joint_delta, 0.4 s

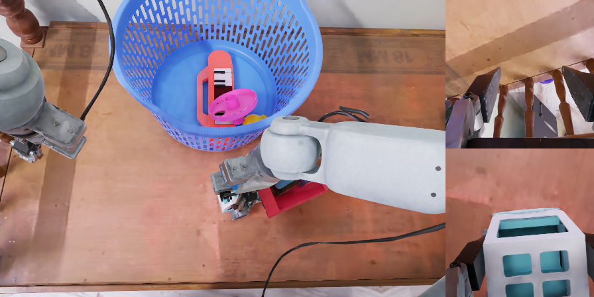R joints -107 -54 73 123 67 -28 -37, 324 -51 96, -2 27 -96, 96 28 6, 72. L joints 67 64 -42 -114 -45 6 66, 389 306 259, 17 24 -96, -91 41 -6, 59. Camera 144 2 865, 35 -5 -93, -1 -100 5

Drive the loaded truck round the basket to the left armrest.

R484437523503668485636458 L500500500500500500500501
